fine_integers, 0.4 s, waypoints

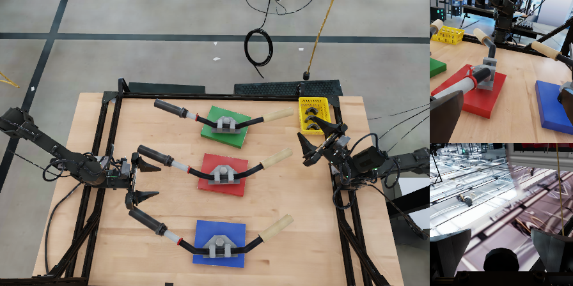R 108 -276 245, 69 69 22, -72 69 8, 80. L -48 198 159, 4 -99 -15, -98 -7 20, 79. Camera -303 -1 1036, 41 2 -91, 2 -100 -1
10755,-27579,24464,-4786,13032,7245,7980,-4789,19797,15934,14428,-11321,10221,7931

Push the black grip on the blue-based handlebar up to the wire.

10755,-27579,24464,-4786,13032,7245,7980,-6656,19217,16017,14307,-12728,9777,7931
